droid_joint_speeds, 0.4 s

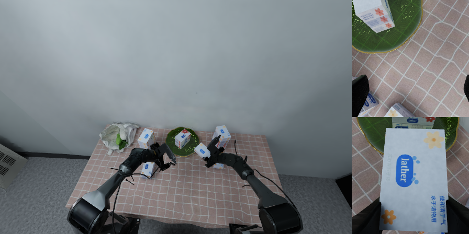R joints 15 88 -54 30 27 -59, 361 -139 151, 47 37 -80, 75 -65 14, 56. L joints -21 83 -60 -22 41 49, 312 114 196, 38 -37 -85, -83 -54 -14, 99. Camera -43 29 962, 65 4 -76, 7 -100 1

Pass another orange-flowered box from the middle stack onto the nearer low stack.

[0.05, 0.16, -0.37, 0.11, 0.41, -0.56, 0.84, -0.03, 0.35, -0.64, -0.18, 0.41, 0.64, 0.00]
